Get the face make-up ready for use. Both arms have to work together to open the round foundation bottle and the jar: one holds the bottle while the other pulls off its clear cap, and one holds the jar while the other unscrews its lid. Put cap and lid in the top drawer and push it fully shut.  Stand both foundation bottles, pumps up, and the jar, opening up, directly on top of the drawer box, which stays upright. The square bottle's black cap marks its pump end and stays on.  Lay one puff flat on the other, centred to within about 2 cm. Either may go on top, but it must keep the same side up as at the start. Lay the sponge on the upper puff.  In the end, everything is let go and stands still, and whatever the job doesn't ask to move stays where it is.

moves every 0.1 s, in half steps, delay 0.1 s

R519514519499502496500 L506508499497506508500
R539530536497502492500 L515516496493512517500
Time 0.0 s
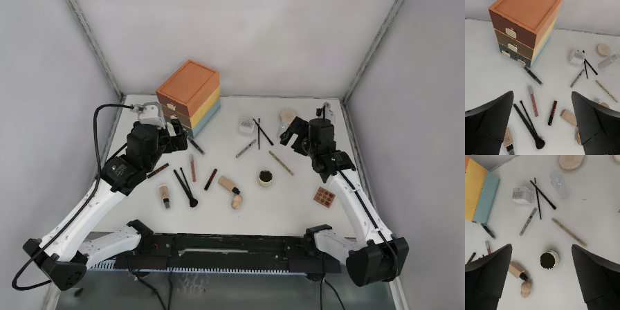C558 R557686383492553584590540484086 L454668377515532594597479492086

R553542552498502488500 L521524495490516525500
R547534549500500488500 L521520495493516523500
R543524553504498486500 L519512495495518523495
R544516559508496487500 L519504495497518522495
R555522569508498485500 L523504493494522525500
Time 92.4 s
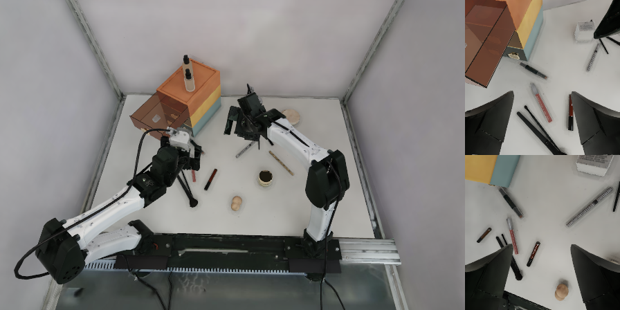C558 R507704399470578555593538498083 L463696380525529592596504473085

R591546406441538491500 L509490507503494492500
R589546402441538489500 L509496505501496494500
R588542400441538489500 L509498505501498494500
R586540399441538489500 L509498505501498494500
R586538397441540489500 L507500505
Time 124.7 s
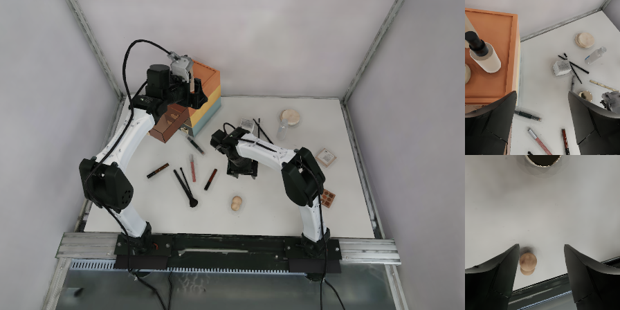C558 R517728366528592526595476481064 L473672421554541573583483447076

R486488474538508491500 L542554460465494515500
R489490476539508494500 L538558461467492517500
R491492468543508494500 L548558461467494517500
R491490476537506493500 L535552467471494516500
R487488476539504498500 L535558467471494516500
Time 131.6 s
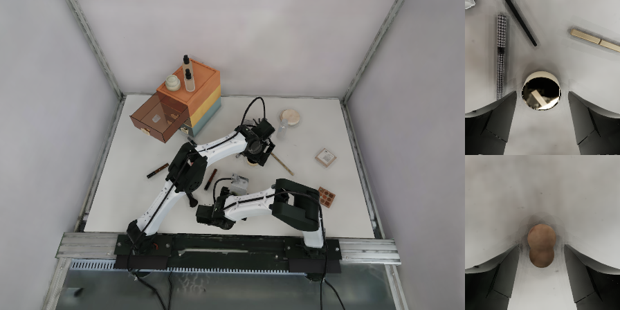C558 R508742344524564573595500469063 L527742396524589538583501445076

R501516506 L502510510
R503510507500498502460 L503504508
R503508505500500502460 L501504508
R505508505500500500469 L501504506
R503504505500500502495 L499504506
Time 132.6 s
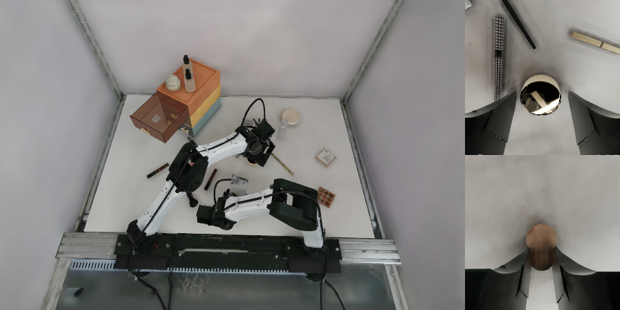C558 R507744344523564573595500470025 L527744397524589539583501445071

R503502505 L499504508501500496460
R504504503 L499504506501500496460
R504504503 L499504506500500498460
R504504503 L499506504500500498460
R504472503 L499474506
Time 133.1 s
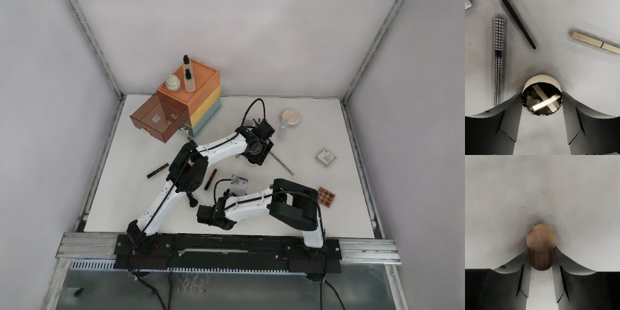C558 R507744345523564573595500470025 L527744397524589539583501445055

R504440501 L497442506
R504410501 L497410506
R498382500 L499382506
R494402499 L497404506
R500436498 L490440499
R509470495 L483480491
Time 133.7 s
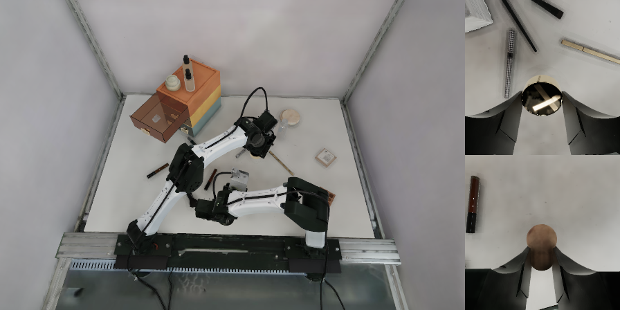C558 R507732345522564574595502470025 L529731398526587541584500445055

R507484497 L485488494
R500484498 L492484499
R496484499 L495482503
R496484499 L497482504
R496484499 L497482504
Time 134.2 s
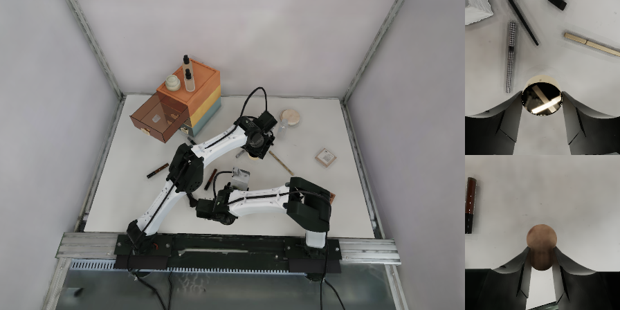C558 R508731345524564573595499470025 L527731397524589538583501445055

R494484499 L499480506
R494484499 L499482506
R494486499 L499482506
R494484499 L499480506
R494484499 L499480506
R494484499 L499480506
R494484499 L499480506
R494486499 L499480506
R494486499 L501480504
R494486501 L501482504
R494488499 L502486502
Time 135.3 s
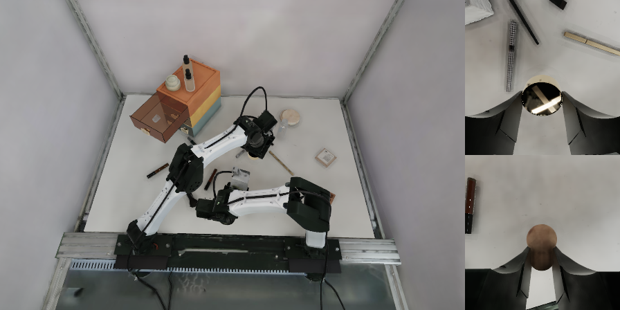C558 R508730345524564573595499470025 L527730397524589538583501445055

R494488499 L502488502
R494488499 L502488500
R494488499 L502488500
R494488499 L502488500
R494488499 L502488500
R496492499 L502488500
L502488500
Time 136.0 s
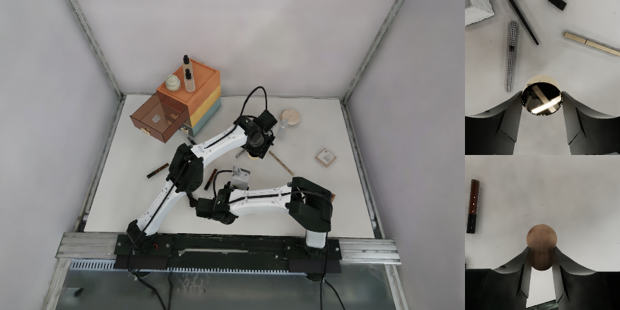C558 R508729345523564573595500470025 L527730397524589538583501445055

L502488500
L502488500
L502488502
L480468509501500494490
L461448518501500494490
L442430524501500492490
L427410530503500490490
L423400527505502491490
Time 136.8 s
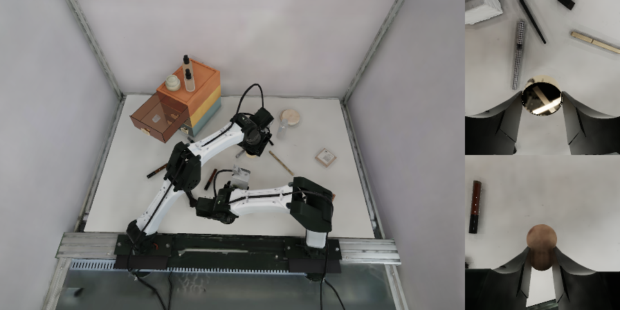C558 R508728345523564573595501470025 L523728399524589538585500447055

L426402521505506491490
L429412514503508492490
L428424508501508494490
L426430507501508494490
L424430505501506494490
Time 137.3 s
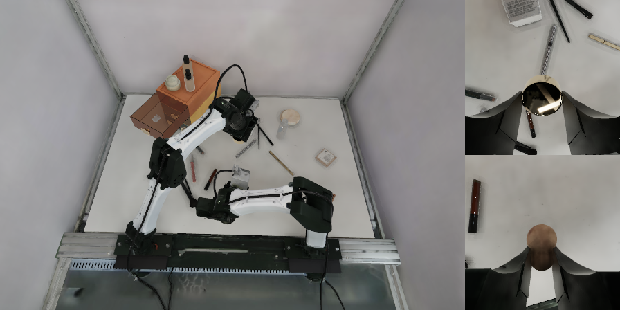C558 R508729345523565573595501470025 L509712406528587541586497448055

L422426505503506494490
L424424505503506494490
R515496524490500497500 L425426503505508495490
R531490549481500495500 L425428503505508495490
R542484571470500496500 L426426505505508493490
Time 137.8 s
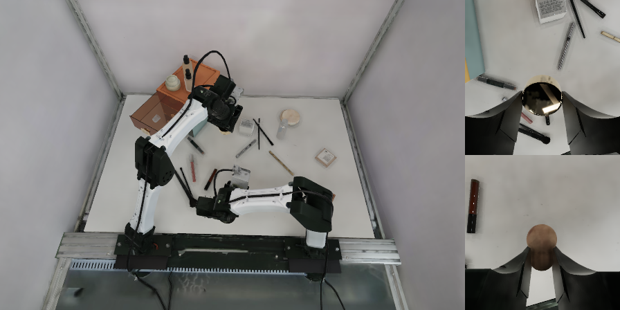C558 R509729346524566571595499469025 L495701409529586543586496450055

R529482553476496498500 L447438500505508493490
R519480547476490500500 L449436501507508491490
R513480546473484502500 L449432503509510491490
R522476560469484504500 L439424505512508490490
R518476553477488505500 L447430504511508492490
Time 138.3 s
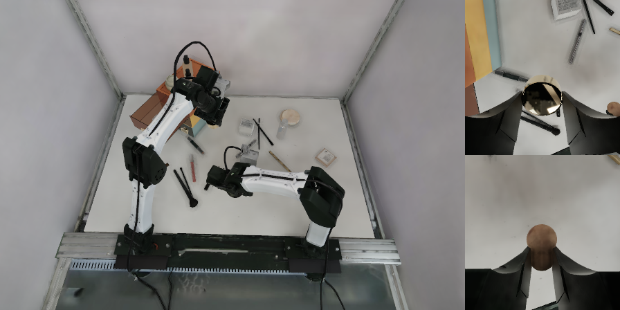C558 R518726358528576559594490467025 L484695411531585543586494449055

R516470553479484507500 L442428508513506492490
R513470548479480507500 L445428506516508490490
R519464561476478511500 L436428509516508490490
R518468553482484510500 L447436504513508492490
R521470550483480508500 L442438508515508492490
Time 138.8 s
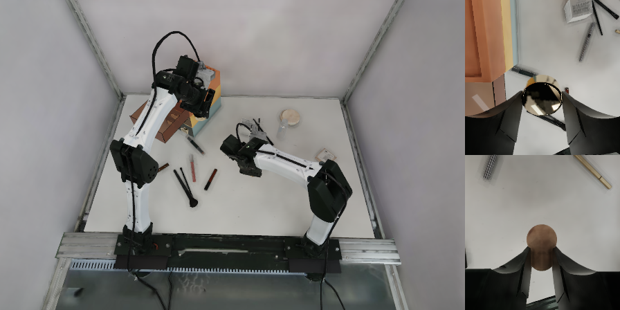C558 R525720371524584548595490471025 L472687415533582547587494450055

R520472545481476507500 L442442510515510492490
R522466556478474511500 L434442510517510492490
R519476551482480510500 L446446508517508492490
R521486550483478508500 L442444510519508493490
R518494545481474507500 L444446510521510493490
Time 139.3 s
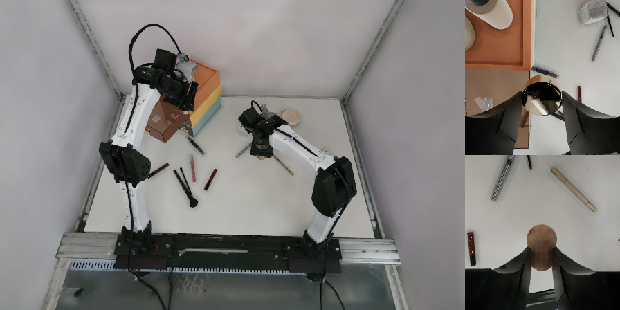C558 R532710382515589543597494478025 L458682419533579551587494452055

R522486556480472511500 L435448517523510493490
R517488551486478510500 L447454514521510493490
R518488553490476511500 L443460518523508495490
R515488551490472513500 L444464520525510496490
R519484565490468515500 L434466523527510496490
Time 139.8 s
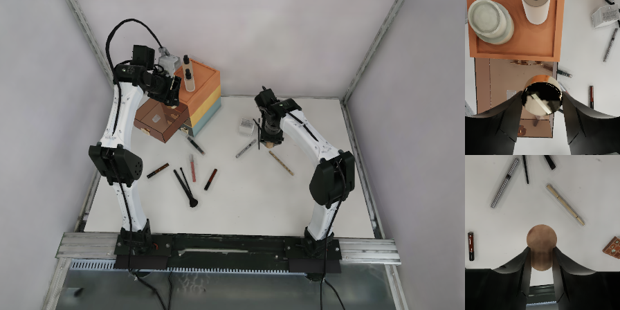C558 R539705391506592538599498488025 L445678421534575556588496452055

R516490557492474513500 L449470519525510496490
R520494558496474514500 L461486518523510495490
R516496555496470516500 L482502513521510497490
R520490570499468518500 L490514513519512497490
R515494563502474514500 L494504513519510497490
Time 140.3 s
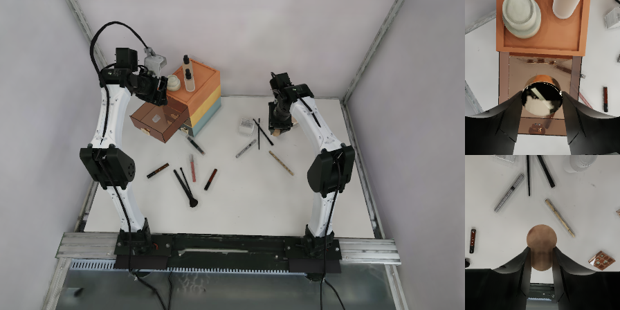C558 R545700403495593536600505500025 L435680423534572560588498452055

R519504561504472515500 L498486516521510497490
R517508561504468515500 L500474514521508497490
R521504580510464518500 L505470509519508497490
R516508569510472516500 L506470503515508496490
R518518567512472514500 L506474503512508498490
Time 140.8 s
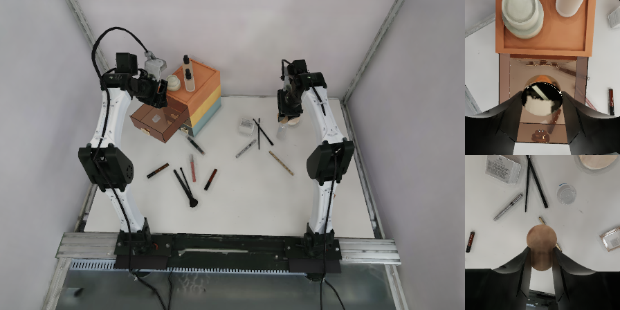C558 R553697416484591539598512513025 L434683425535570562587499451055

R514524567514468514500 L506476501512508498490
R518522586522464515500 L504476501512506498490
R513522575518472513500 L504478501510506498490
R517530575521472511500 L504478501510506498490
R512532581527470510500 L504478501510506498490
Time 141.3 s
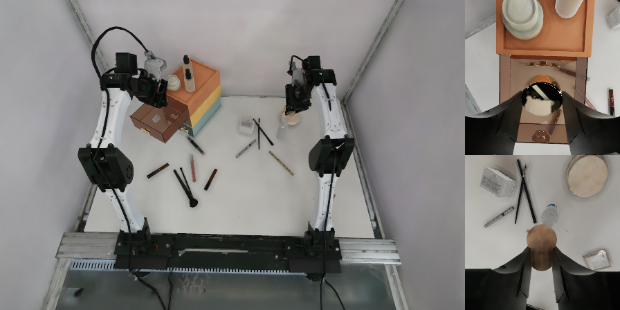C558 R561699425475587542596515525025 L434683425535570562587499451055

R514534595535466511500 L504478501510506498490
R508528584531474511500 L504478501510506498490
R513538587531474509500 L504478501510506498490
R513544589533474507500 L504484501508504497490
R514552597539470508500 L502492500506504499490
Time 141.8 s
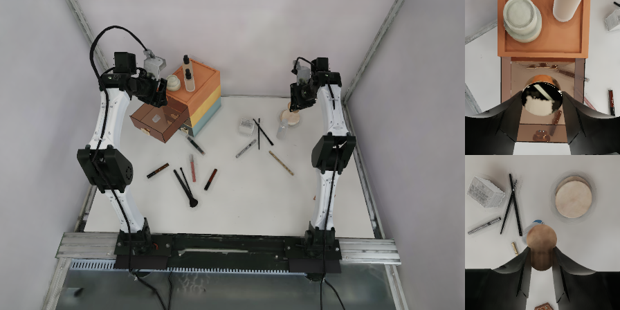C558 R567704435468582548591514538025 L434680425537568564586500449055

R508546582533476507500
R512558581532476505500 L500506502
R510558580534476503500 L500506502
R506560580534476503500 L500504502
R507562574532478503500 L500504502
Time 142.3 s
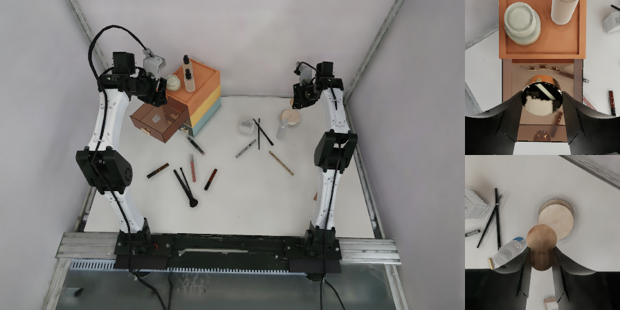C558 R573711446462574556587507549025 L435679425538566565586501448055

R501546561526482504500 L500506502
R495542548522484503500 L500506502
R490538539518486505500 L500506502
R487542532516488504500 L500506502
R488542529513490506500 L500506502
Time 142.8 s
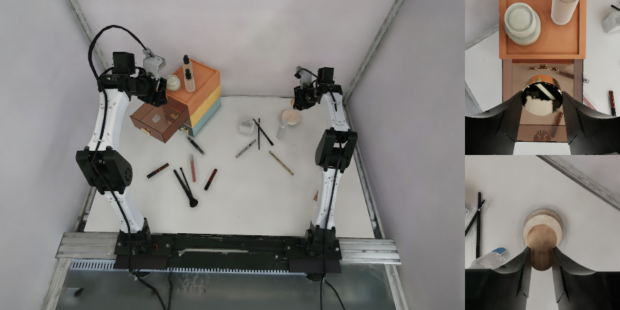C558 R575718452460569560584502554025 L435679425538566565586501448055

R490542527511490506500 L500506502
R490536527511492506500 L500504500
R492532527513492506500 L500504500
R490538525511492506500 L500504500
R489538521509492505500 L500504500
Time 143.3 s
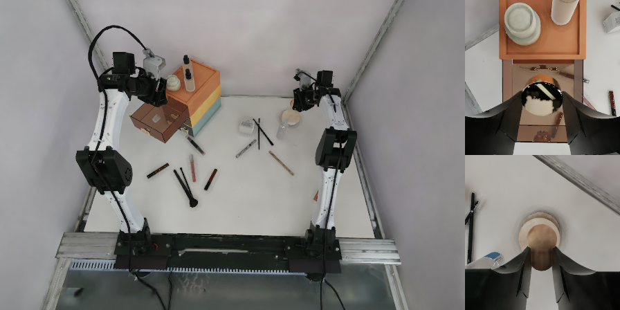C558 R576722453460568562584500555025 L435679425538566565585501448055

R489526521509492505500
R487522520509492505500
R487524516507492507500
R487524516505492507500
R488524514505492507500
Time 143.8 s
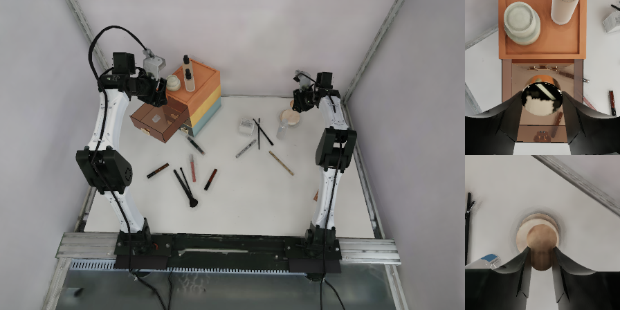C558 R576723454459567562583499555025 L435679425538566564585501448055

R488524514505492507500
R486522514505492507500
R486518514507492507500
R488518514507492505500
R488518514505492505500
R488518514505494505500
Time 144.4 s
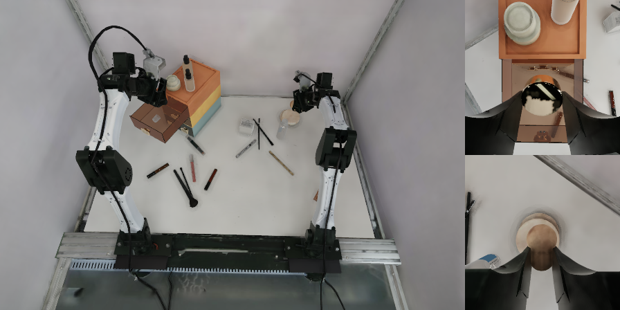C558 R576724454459567562583499556025 L435679425538566564585501448055

R486520514505494507500
R488518514505494507500
R488518514505494507500
R486518514505494507500
R488518514505494507500
R488520514505494507500
R488518514505494507500
R486518514505494507500
R486518514505494507500
R486518514505494507500
R488518514505494507500
R488518514505494507500
R488518512505494505500
R490514513505496505500
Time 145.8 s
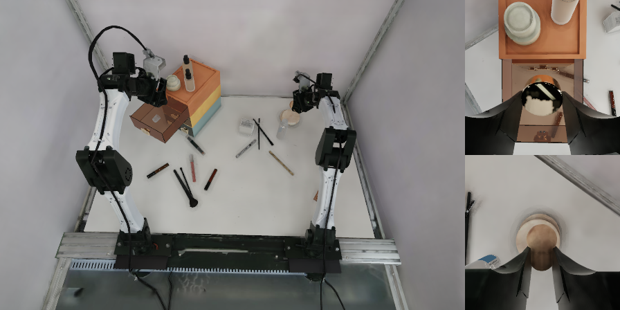C558 R576725454458567562583500556025 L435679425538566564585501448055

R490510513505496505500
R490512511505496505500
R490512511503496505500
R491512509503496505500
R491512509503496505500
R491512509503496505500
R491512509503496505500
R491512509503496505500
R491512509503496505500
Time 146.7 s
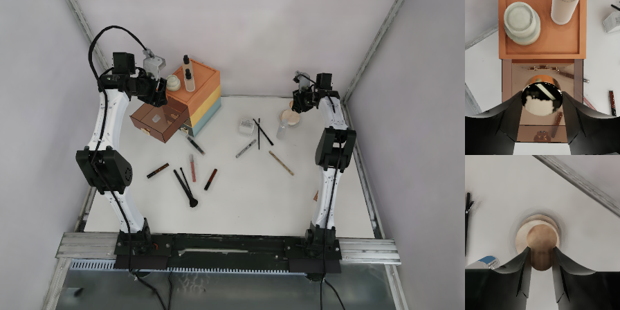C558 R576725455458566562583499556025 L435679425538566564585501448055

R491512509503496505500
R493512505
R495508503
R496504499
R498504500
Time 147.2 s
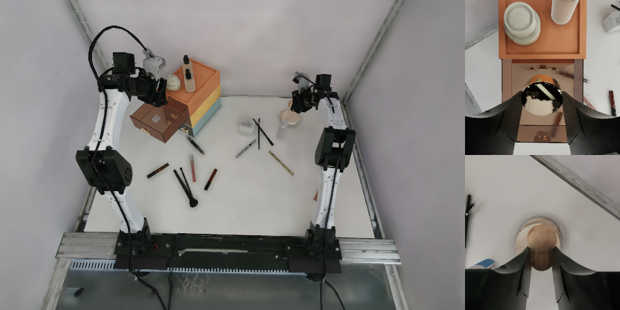C558 R575726456456564563582500558025 L435679425538566564585501448055

R498504500
R498504500
R498504500
R496518499 L503532507487500508490
R492534499 L506560511474500514490
R492534499 L506560511474498514490
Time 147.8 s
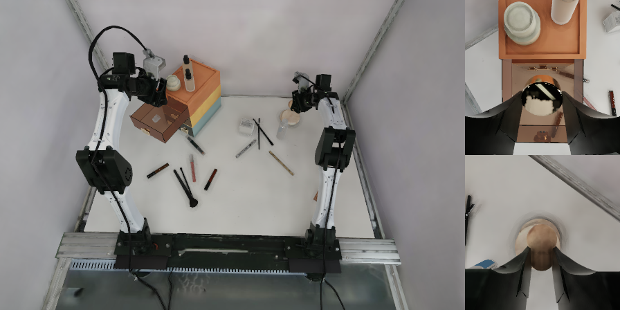C558 R575726456456564563582500558025 L434680425538567564585501448055

R492534499 L505580509469498518490
R493524505 L507584497467498521490
R493524505 L503570496475498521490
R493526503 L501566496479498517490
R492524503 L498560490484498514490
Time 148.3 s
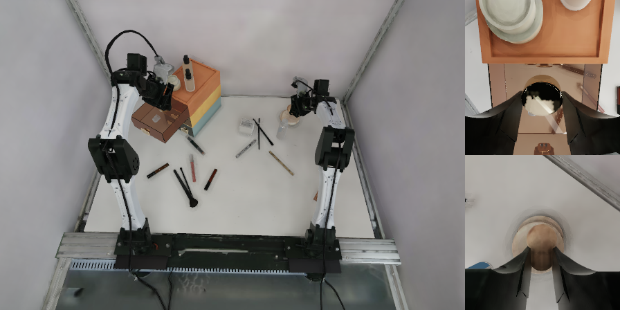C558 R575732455456564562582500558025 L436693429532578553585500448055

R492522503 L496554489486498512490
R492516501500500500538 L499550492488500510490
R492512501500500500538 L500540500493500509490
R492508501500500500529 L504532503495500507514
R492508499 L504528503495500507512
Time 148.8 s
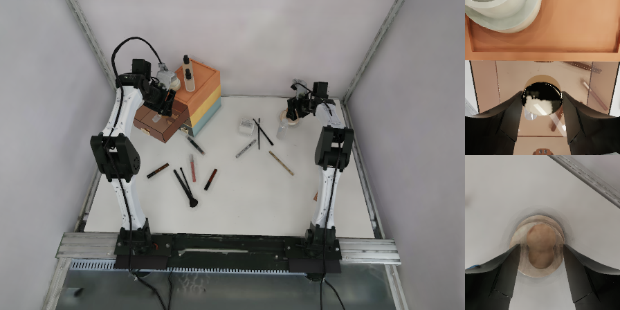C558 R575735456456564563582500558062 L435700427529583548586500449055

R492508499 L504494501499500504511
R492510497 L502462498502500502500
R492506499 L503454496504500501500
R498486490 L501420494511500496500
R503466480 L498408484516500490500
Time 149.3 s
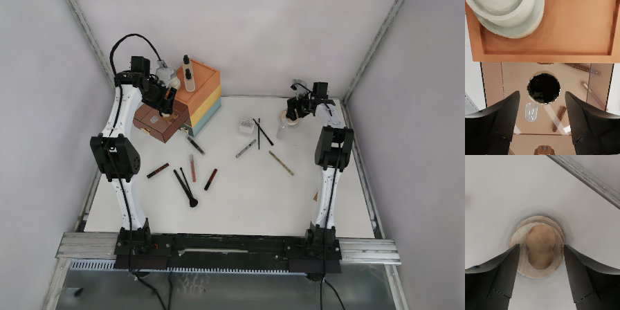C558 R575735456456564563582499558062 L435696428529581551586502449067

R505452477 L499394478520502487500
R510440475 L498386475525500483500
R511426477 L497382477527500484500
R511418479 L501394480524500485500
R507418483506498499500 L506418487520500487500
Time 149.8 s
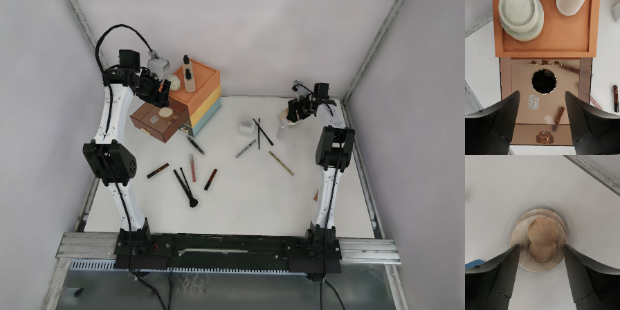C558 R575736454455566561582502557062 L434684427534574558585501448067

R505420482506498499500 L507444493514500490500
R503426482 L507460497509498493500
R505428482 L505468497507498495500
R505426482 L503470496507498497500
R506426485507498497500 L503470496507498497500
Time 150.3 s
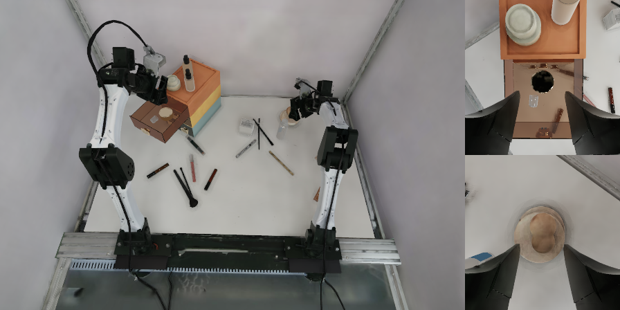C558 R577731452455566561582503557062 L434678426538569562585501447067

R504424484507498497500 L503470496507496497500
R504424486507498497500 L503470496507496497500
R504428488506498499500 L503470496507496497500
R503430492508498499500 L503472494507496497500
R503430496510498498500 L501472494505496497500
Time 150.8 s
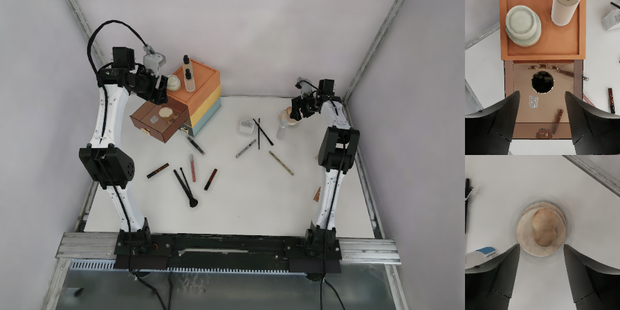C558 R577730450455567559582504557062 L434677426538568562585501447067

R502428498512500498500 L501474494
R500428500512498498500 L501480494
R500428500512500498500 L501482496
R500432500510500498500 L501482496
R500434500510500498500 L501482496
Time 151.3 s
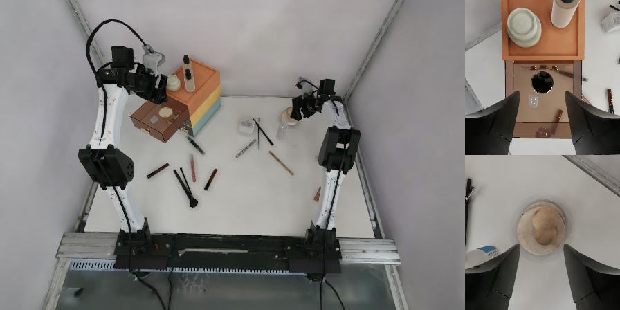C558 R578729450455567559582504558062 L434676426538568563585501448067

R500436500510500498500 L501482496
R500436500510500498500 L501482496
R500436500510500498500 L501482496
R500436500510500498500 L501482496
R500436498510500498500 L501482496
R500438500510500498500 L501482496
R500454500508500497500 L501482496
R500478498 L501482496
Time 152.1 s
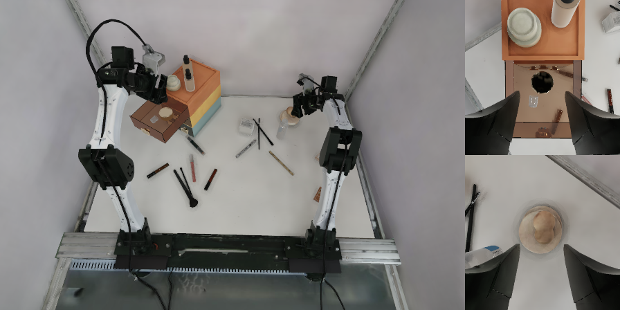C558 R578723450455565562582501558062 L434676426538568563585501448067

R500494498 L501484496
R500496498 L501486494
R500496498 L501492494
R500496498 L501494494
R500496498 L501494494
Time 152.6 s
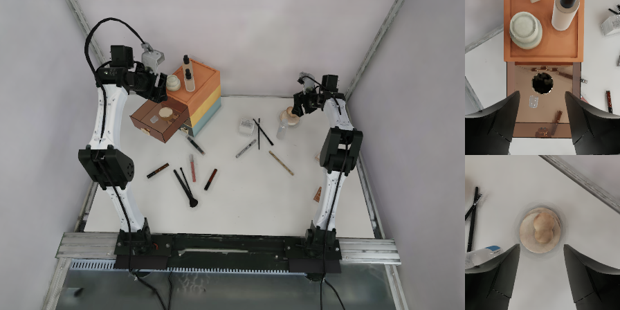C558 R578721450456564563582500558062 L434675426538566564586501448067

R500496498 L501496494
R500496498 L501498492
R500496498 L501498492
R500496498 L501498494
R500496498 L491500464502502498487
R500496498 L483500437505502497487
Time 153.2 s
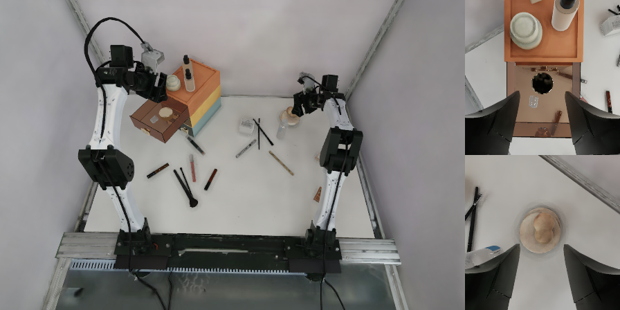C558 R578721450456564563582500558062 L434674426538566564586501449065

R500496498 L474504413507502493491
R500496498 L478492440511502496500
R500496498 L481496453515504496486
L482514455513506496486
L477540436509506493489
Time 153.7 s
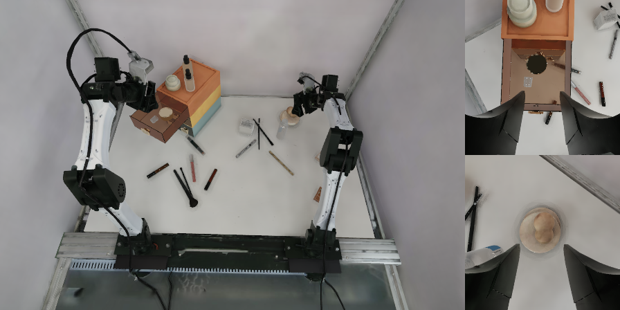C558 R578721450455564563582500558062 L430672411539562567587499450046

L481530453507506495500
L480520457515506496483
R500504500 L480524459519508495483
R500504500 L472550443515508494488
R500504500 L463564450517506492486
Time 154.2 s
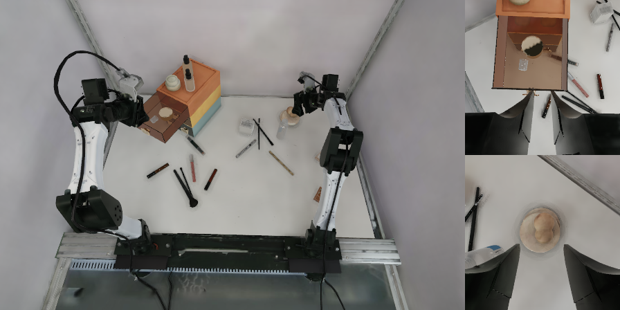C558 R578720450456564563582500558062 L426675399542558570587497451024

R500504500 L465568466523508493487
R500504500 L466576481525510494490
R500504500 L466586497523512495500
R500504500 L466584509525512498500
R500504500 L473574516522512499500
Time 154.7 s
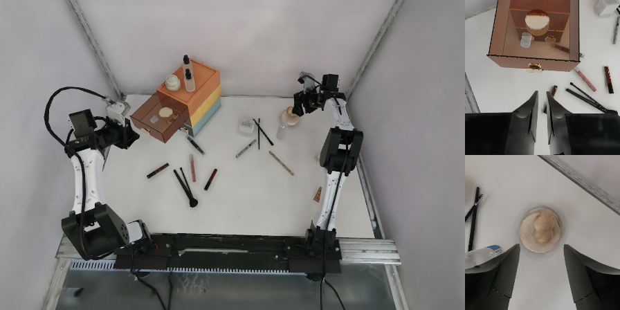C558 R578720450456564563582500558062 L416689389543548576588496453010

R500504500 L492558527520512501500
R500504500 L507544537516510502500
L521532550510510501500
R500504500 L530532555504506501500
R500504500 L536530558
